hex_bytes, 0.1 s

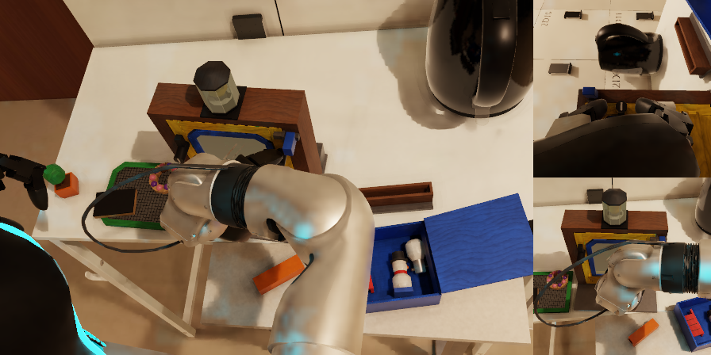R -98 567 333, 78 1 63, 0 100 -2, 35, tips -30 62 127, -28 105 123, -56 44 54. L -413 539 284, 28 94 -21, 59 1 81, 27, tips 7 67 131, 3 101 133, 43 41 59. Camera 708, -17 86 48, 98 20 0

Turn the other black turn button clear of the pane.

8028057FC800800800B18800800800800800800800800800800800800800800800A86800800800800800800800800800
